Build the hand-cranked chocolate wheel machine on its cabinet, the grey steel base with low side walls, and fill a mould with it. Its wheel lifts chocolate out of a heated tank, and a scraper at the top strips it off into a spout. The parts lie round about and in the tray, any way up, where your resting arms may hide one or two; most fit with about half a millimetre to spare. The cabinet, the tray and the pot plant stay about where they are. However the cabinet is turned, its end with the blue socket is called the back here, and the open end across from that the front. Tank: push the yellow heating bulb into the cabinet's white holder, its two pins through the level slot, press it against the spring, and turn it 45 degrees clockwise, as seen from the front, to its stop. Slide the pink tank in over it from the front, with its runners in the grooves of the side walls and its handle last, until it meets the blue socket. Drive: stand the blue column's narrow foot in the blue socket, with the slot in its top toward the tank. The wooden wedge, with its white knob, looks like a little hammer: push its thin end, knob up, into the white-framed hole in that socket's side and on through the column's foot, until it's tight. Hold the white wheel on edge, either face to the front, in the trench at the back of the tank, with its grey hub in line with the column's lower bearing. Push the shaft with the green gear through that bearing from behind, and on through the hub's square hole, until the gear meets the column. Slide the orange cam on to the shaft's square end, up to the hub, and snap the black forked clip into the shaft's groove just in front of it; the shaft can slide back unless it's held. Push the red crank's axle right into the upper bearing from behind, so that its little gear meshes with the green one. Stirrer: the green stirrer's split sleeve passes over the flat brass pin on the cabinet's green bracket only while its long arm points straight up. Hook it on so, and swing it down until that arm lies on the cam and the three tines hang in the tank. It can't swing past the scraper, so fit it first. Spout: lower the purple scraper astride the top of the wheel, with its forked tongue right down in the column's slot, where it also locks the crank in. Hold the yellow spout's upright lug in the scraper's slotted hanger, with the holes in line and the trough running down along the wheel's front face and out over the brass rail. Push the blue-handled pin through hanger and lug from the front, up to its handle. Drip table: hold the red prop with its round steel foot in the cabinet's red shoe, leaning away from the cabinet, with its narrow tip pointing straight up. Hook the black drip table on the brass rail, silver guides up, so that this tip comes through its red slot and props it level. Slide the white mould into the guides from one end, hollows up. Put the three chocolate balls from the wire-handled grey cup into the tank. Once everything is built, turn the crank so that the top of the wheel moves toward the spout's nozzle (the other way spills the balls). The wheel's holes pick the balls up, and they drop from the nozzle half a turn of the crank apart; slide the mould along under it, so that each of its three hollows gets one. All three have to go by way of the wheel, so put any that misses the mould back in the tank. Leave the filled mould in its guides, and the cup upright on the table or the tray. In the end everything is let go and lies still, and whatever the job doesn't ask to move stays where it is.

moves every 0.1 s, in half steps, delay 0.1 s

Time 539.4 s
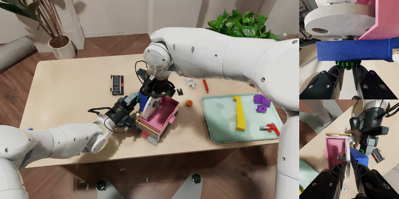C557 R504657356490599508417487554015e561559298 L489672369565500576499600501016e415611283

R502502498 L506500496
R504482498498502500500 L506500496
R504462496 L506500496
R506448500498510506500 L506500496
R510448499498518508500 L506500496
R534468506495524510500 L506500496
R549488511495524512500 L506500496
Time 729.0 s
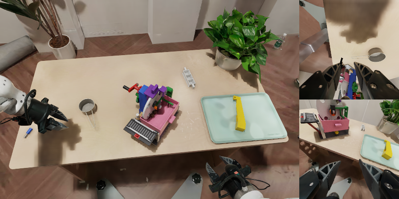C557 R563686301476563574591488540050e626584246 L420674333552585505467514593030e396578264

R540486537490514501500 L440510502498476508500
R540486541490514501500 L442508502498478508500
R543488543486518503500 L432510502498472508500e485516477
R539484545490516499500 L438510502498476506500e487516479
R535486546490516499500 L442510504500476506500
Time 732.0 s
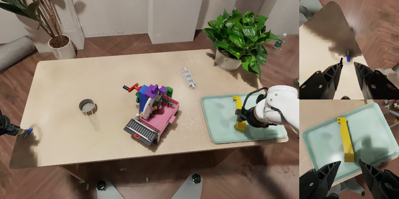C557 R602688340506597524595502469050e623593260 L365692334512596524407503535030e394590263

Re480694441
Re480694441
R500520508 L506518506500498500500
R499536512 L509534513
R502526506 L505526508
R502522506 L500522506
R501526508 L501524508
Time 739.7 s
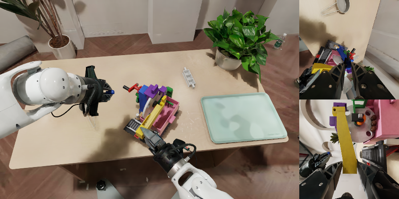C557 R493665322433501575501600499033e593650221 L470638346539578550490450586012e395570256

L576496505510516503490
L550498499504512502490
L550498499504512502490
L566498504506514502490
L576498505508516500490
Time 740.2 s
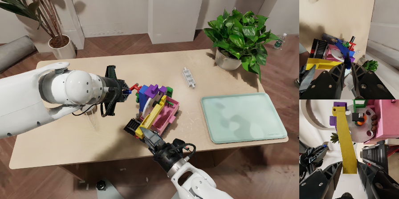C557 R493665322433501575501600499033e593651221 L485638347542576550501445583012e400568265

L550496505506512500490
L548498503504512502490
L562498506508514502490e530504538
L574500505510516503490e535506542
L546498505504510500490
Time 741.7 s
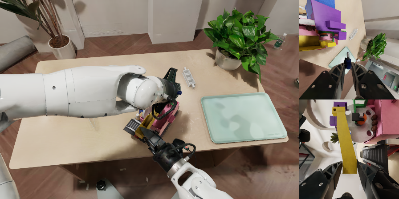C557 R493665322433501575501600499033e593651221 L529645350555570546532432566012e426569289

L510530507504508500490
L495530510504510500490
L487532509502506502490
L491520509502504502490
L492514505
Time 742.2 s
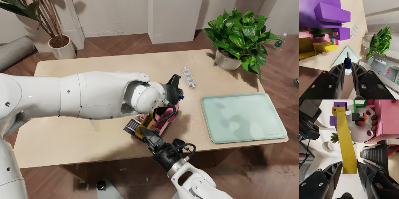C557 R493665322433501575501600499033e593651221 L531653351558569544538430561012e429572292

L490510505502504500490
L488510505
L488510507502502500490
L490508505
L488508505502502502490
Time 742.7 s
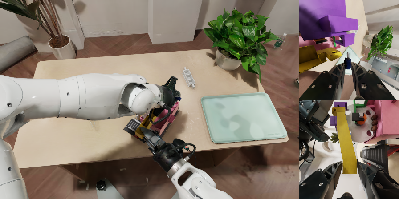C557 R493665322433501575501600499033e593651221 L529656352559569543540429559012e428574292

L492506505
L496502504
L498498504
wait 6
R496502504
R492504507
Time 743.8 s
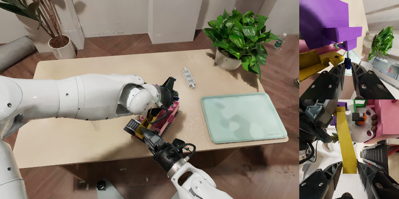C557 R493665322433501575500600499033e593651221 L527657352558569543541429558012e428574292

R494504508
R492504507
R489506509502500502490
R492506507
R492506507
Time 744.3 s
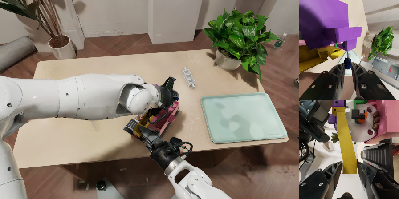C557 R491666324433500575500600500033e590653222 L527657352558569543541429558012e428574292

R489504509
R492504507500498500490
R498502506
R502502504
R502502502
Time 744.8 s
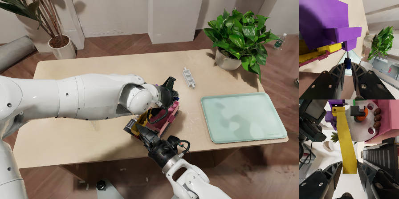C557 R489666325433499574499600500033e589654224 L527657352558569543541429558012e428574292

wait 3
R504500502
R504500502
R504502502
hold
R502500502
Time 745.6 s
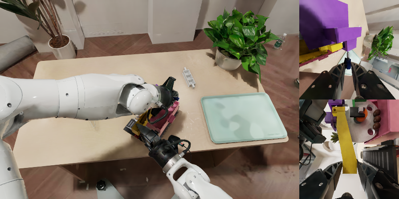C557 R489667326433499574499600500033e589654224 L527657352558569543541429558012e428574292

R502500502502498498490
R504500504
R506500506
R506500506
R504500506
R505500510
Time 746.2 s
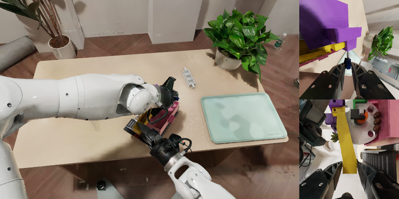C557 R490667327432499574500600501033e590653225 L527657352558569543541429558012e428574292

R509500513
R507500510
R507500510
R509500513
R507502510
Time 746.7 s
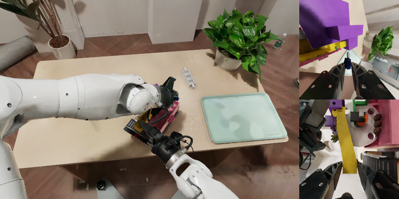C557 R492667329432499573500600501033e590653226 L527657352558569543541429558012e428574292

R507502508
R506500506
R506500506
R506500506
R504502504
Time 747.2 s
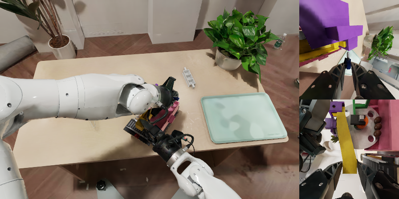C557 R493667330432499573500600501033e590653227 L527657352558569543541429558012e428574292

R502502504
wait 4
L500500502500498498490
L498500506498496496490
L498500508498494496490
L497500510498494496490
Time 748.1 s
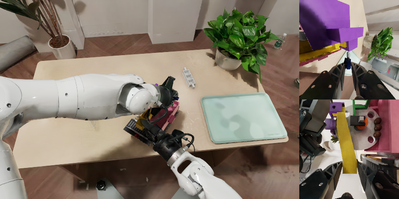C557 R493667331432499573500600501033e590653227 L527657353559568543539429559012e428574292

L496500506
L496500506
L496500504
L496502502
hold
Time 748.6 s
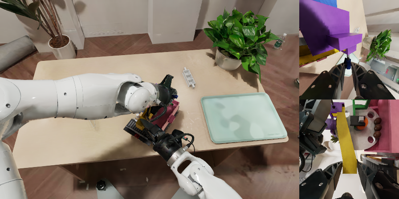C557 R493667331432499573500600501033e590653227 L526656354559568544537429560012e427575292

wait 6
L498500502
L496500502
L496500502
L496500502
L496500502
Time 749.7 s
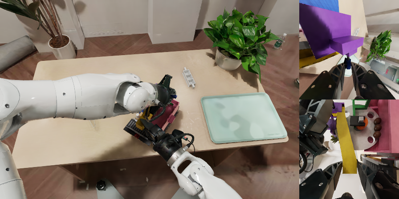C557 R493667331432499573500600501033e590653227 L525657355559568544537429560012e426575291

L494500502
L494500502
L496500502
L496500502
L494500504
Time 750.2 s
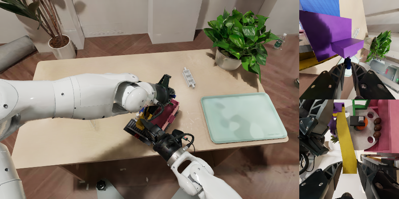C557 R493667331432499573500600501033e590653227 L524657355559567544537429560012e426575291

L492500503
L492500503
L492500505
L490500507
L485500509
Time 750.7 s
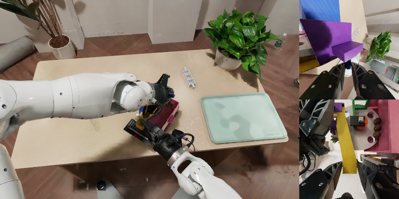C557 R493667331432499573500600501033e590653227 L523657356559567544537429560012e425575291

L483500511
L483500511
L500500500500500500490
L500500500
hold
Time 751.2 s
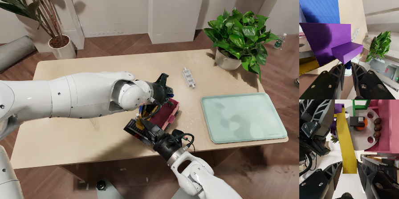C557 R493667331432499574500600501033e590653227 L522656356560567543537429560012e425575290

hold
R500500498
R498500498
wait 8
R498498498 L500498500
hold
L498498502
hold
L498498502
L498498502
L496498504
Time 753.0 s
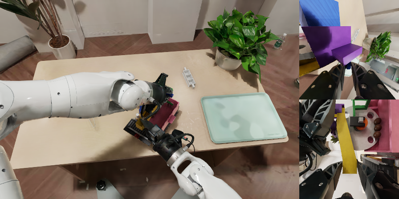C557 R493667331432499574500600501033e590653227 L522657356560567543537429560012e424575290

L496498504
L496498504
L496498504
L496498504
L500500500
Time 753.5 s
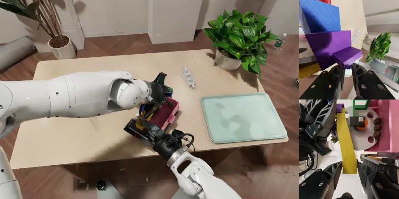C557 R493667331432499574500600501033e590653227 L521656357560567543537429560012e424575290

L500500500
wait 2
R500500500500500500514
R500500500500500500508
R500500500500500500506
R504502502
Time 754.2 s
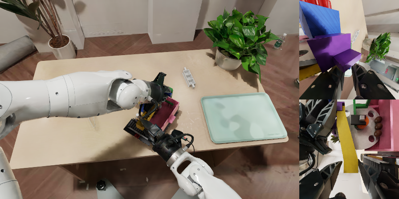C557 R492666330432499573500600501041e590653227 L520657357560567543537429560012e424575290

R504502502
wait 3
L498500500
L498500502
L496500504
L494500504
L494500504
L494500504
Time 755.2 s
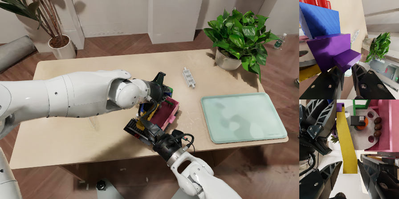C557 R493667331432499573500600501041e590653227 L520656357560567543537429560012e423575290

L494500504
L494500504
L494502504
L496502504
L496502504
L496502504
L500500500
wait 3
R513500487 L500500500500500500514
R526500474 L500500500500500500513
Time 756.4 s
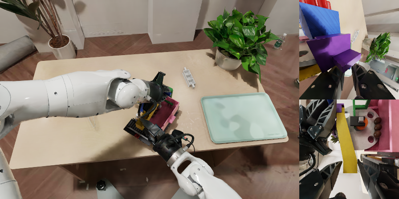C557 R493666330432499573500600501041e591653226 L520656357560567543537429560014e423575289

R526502470 L495488490498498498509
R524502471 L491474477496496496500
R522490475500500494500 L496464462492492494500
R519480477503500488500 L503460452491488491500
R531476486505498482500 L490470443489486489500
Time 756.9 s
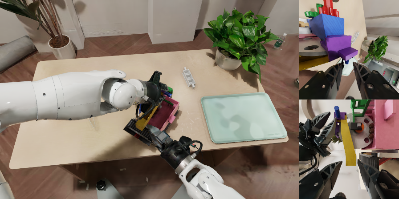C557 R500666324432501574503600502041e598648222 L517651353559567545531430565024e418573286

R542480495505498478500 L472480438487486487500
R532486500505500484500 L479490457491490491500
R533498510505500484484e520482499 L472496462491490491500
R545506523505500478484 L457502455489486489500
R548506527505500476491 L451506455489484491500
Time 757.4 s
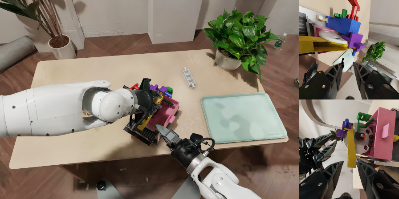C557 R509663325433509574519598506030e606641222 L509648342558567546515435574024e408573277

R546508529505498476500 L451510457487484489500
R550510533508498474500 L446510463487484487500
R550510535508500474500 L446512467487484489500
R550512535508500474500 L443510478487484489500
R550512537508500474500 L436510490487482489500
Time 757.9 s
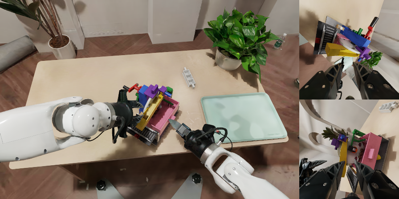C557 R522666332436520574540591511026e612634226 L494650334557567548497443582024e396578262

R548512535507500476500 L440510496489482489500e469532444
R548512537507500476500 L443510506489484489500e477530454
R550516539506500474500e505494514 L441508518487484489500
R546512539508500474500e503496514 L440506524489482489500
R546512541508500474500 L440506528489482489500
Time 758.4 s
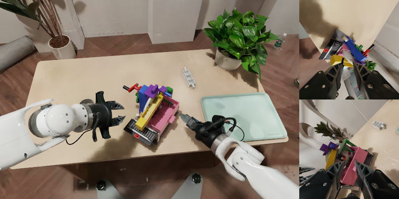C557 R534671341441530575559579516026e615630230 L477653336555568549479454586024e390584251

R547516545508500472500 L440510530487482489500
R544514541507500476500 L446510531491484491500
R541516543505500476500 L454508527491486491500
R543520549508500472500 L456508525491486491500
R535512544507500478500 L465506522494488494500
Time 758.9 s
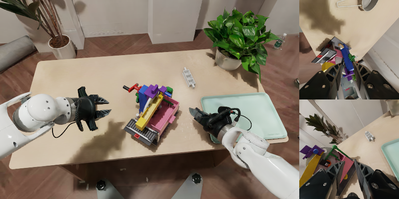C557 R546676351449538577576562520026e616630236 L463655343553569550462466586024e389585248

R531516548505500478500 L473504516494492494500
R533522556508500472500 L475502514494492494500
R527516550507502478500 L479500515496494496500
R519516551507500480500 L494500508
R518524559508500474500 L502498502
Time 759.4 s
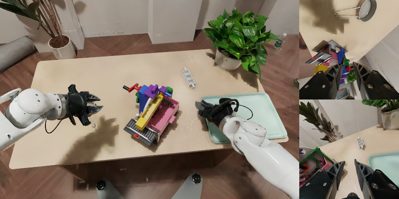C557 R554682363458544579588542523026e613633243 L456656347551569551454472584024e389585248

R513518553505500478500 L506498498
R509518553505500480500 L506498500
R510524561507500476500e463526542 L506498500
R507520553507500478500e466524538 L506498500
R499514544507500484500 L504498498
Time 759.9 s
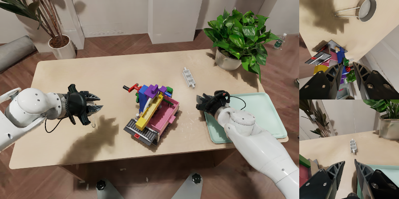C557 R559689377468549581595520525026e607638253 L456656347552569551454472584024e389585248

R498516540505500484500
R496512536503500488500
R496508530503500490500
R497504520502500492500
R493504514502498494500
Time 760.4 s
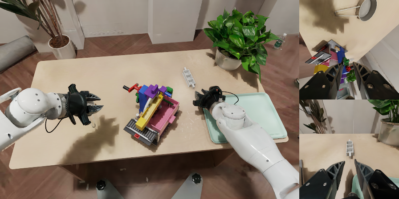C557 R560693385474550583596507526026e601640260 L456656347552569551454472585024e389585248

R495504516502498494500
R493504516502500494500
R491502515
R491504513502500496500
R495502514502500494500
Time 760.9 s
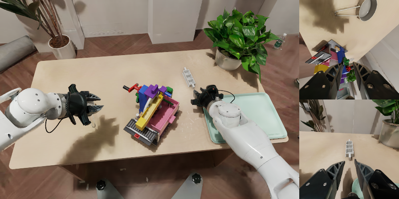C557 R559695388477550584597502526026e599641263 L456656347552569551454472585024e389585248

R496500508
R496496506
R496498502
R496498502
R496498502
R496498502
hold
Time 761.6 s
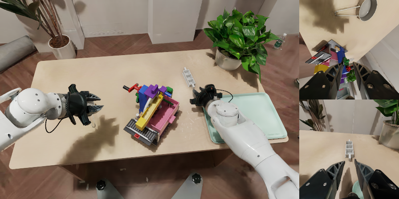C557 R559695389478550584597500526026e597641264 L456656347552569551454472585024e389585248

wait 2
R497508516
R494518530498498500500
R495512524
R497506522
R495510522
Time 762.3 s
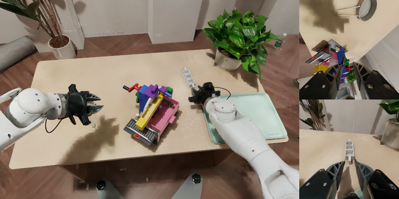C557 R558698393477550583596500527026e594641268 L456656347552569551454472585024e389585248

R493512522
R495508518498498500500
R497506512
R497504512
R495506512
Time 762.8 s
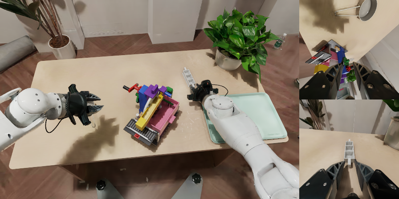C557 R557700398477551583596500527026e590641272 L456656347552569551454472585024e389585248

R495506512
R497506512
R498504508500500500474
R498502504500500500474
R498500500500500500489
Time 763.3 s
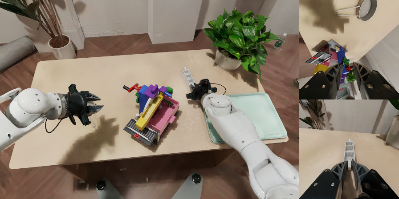C557 R556701400477551583596500527010e587641275 L456656347552569551454472585024e389585248

R500500500500500500493
R500500500500500500493
R500500498500500500493
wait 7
R500478500500498500493
R500454500500496500493
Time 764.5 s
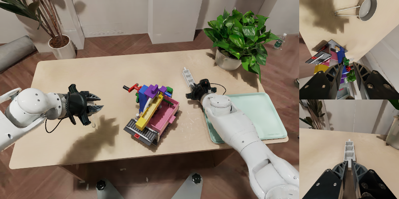C557 R556701400476551583596500528008e589641274 L456656347552569551454472585024e389585248

R501432488502492502493
R502422472502488500493
R504424442500484500493
R503426420500482500493
R503446420500486498493
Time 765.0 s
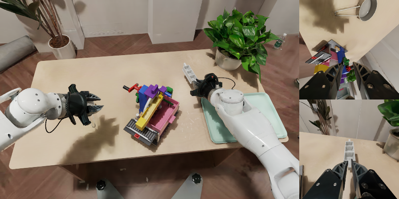C557 R555683391468551580593501537008e600636267 L456656347552569551454472585024e389585248

R502462430500488498493e546480445
R498470432500488498493e539480448
R501482456500492500493
R499488454500492500493
R494484439500490500493
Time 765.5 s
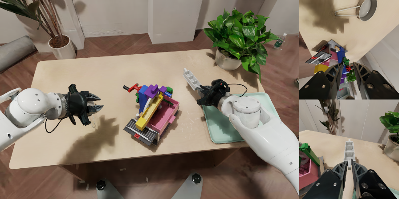C557 R555674376460551576589500546008e612630255 L456656347552569551454472585024e389585248

R493484427500490498493
R497492452500494498493
R495496450498492498493
R492492437498490500493
R491494427498488500493
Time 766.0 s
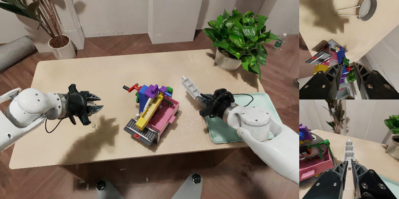C557 R553670361454550573585500553008e619621247 L456656347552569551454472585024e389585248

R495500450498492498493
R495502450498492498493
R490496437500490500493e519440479
R489502425498488498493e521418485
R493510445498492498493
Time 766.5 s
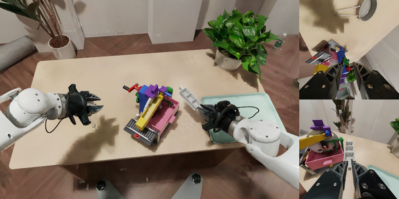C557 R550668346448550569580500560008e625607242 L456656347552569551454472585024e389585248

R495510446498492496493
R490502435498492498493
R487508421496488498493
R493510447496490498493
R495510450496492496493
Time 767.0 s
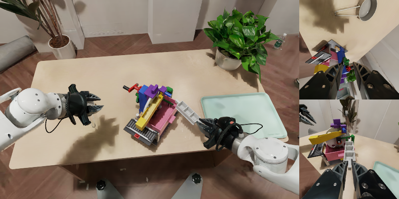C557 R547668331443550565575500566008e626585245 L456656347552569551454472585024e389585248

R488502437500490500493
R485506425498488498493
R493506449498492498493
R489502449498492500493
R488502437498490500493
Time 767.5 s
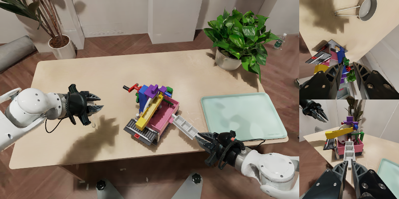C557 R544668317438550560570500572008e624574248 L456656347552569551454472585024e389585248

R485504427498490498493
R493504455498494498493
R487502453498494500493
R482500441500490500493
R485502449498492502493
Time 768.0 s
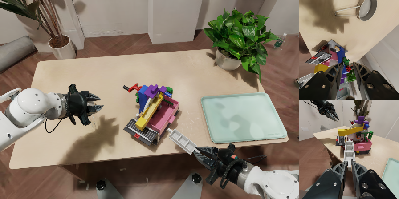C557 R541668303434551555564499577008e622569250 L456656347552569551454472585024e389585248

R485504481498494500493
R476504497498494500493
R467508514500492502493
R471516522500492502493
R480514529
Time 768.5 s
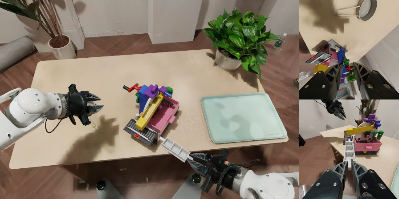C557 R535670300430552549558500582008e623573249 L456656347552569551454472585024e389585248

R485512523502498502493
R489506513
R492508507
R492510505500498500493
R492510507
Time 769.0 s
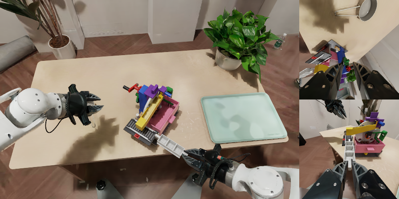C557 R532673304429551548556500583008e626583246 L456656347552569551454472585024e389585248

R492510507500498502493
R492510505
R494512508500498500493
R494508506
R498502506
